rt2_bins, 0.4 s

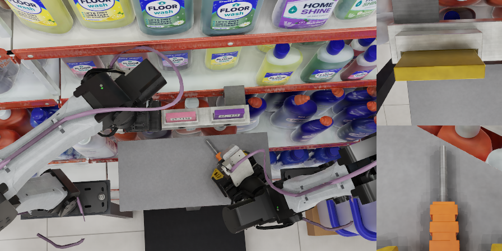R 57 -79 16, 63 43 -65, 58 -82 2, 51. L 151 137 150, 10 -2 -99, -3 -100 2, 90. Camera -84 22 1116, 22 -1 -98, -6 -100 0

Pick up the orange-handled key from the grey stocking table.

0 128 128 128 128 128 128 250 128 128 128 128 127 128 13
